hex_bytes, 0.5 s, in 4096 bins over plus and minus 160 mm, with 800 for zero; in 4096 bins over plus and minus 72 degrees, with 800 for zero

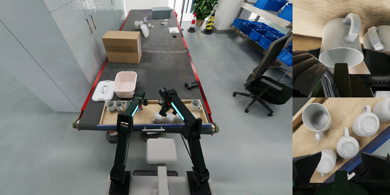R 162 790 525, 17 97 19, 74 0 -67, 88. L -97 880 644, -12 85 51, -97 0 -23, 78. Camera 959, -2 77 64, 100 3 0

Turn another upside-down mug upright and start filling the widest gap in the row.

8037FE7F880080080000780380580D8028047F9000
